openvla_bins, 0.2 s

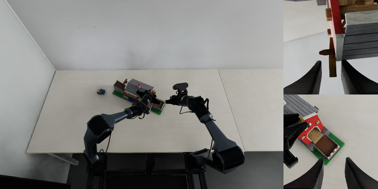R 194 21 959, -26 -10 96, 96 -14 24, 30. L 68 -11 1059, 38 -41 83, -88 -45 18, 27. Camera 1070, -1 -53 -85

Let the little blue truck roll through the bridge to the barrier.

128 128 128 128 128 128 77 126 127 119 128 128 128 70
